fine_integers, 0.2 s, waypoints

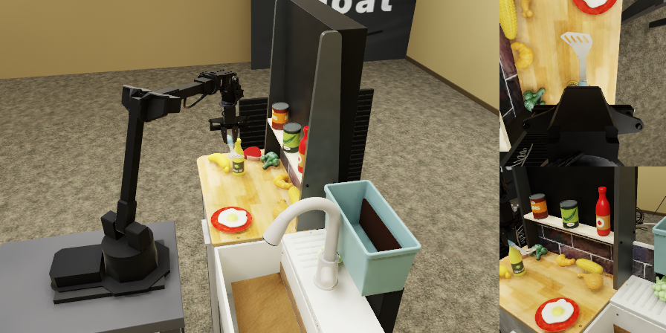R 251 288 140, 1 2 -100, -100 2 -1, 16. Camera 126 -692 661, 15 84 -53, 98 -18 -1
25070,28846,13989,-21875,22215,62,1584

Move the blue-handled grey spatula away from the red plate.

28239,28592,12171,-22072,22597,-82,0
